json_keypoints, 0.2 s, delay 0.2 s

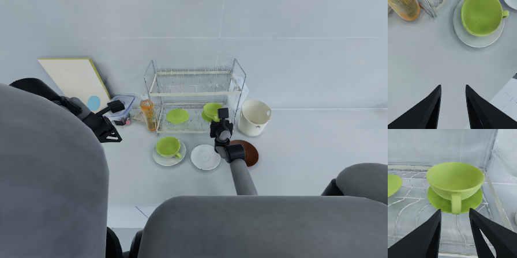R 571 -50 92, 96 13 -25, 13 -99 1, 38. L 400 355 171, 21 -31 -93, -74 -67 7, 34. Base. Camera 63 61 563, 70 1 -72, 0 -100 0
{"right": {"points": [456.1, -65.3, 122.6, 567.3, -21.1, 92.2, 575.2, -78.7, 92.8]}, "left": {"points": [375.2, 392.9, 282.1, 380.1, 337.1, 172.6, 419.6, 373.2, 169.1]}, "base": [0.0, 0.0, 0.000]}

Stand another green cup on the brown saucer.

{"right": {"points": [462.1, -64.2, 120.3, 573.1, -18.7, 90.1, 581.5, -78.2, 90.9]}, "left": {"points": [375.2, 392.8, 282.0, 379.8, 336.6, 172.6, 419.9, 373.5, 169.0]}}
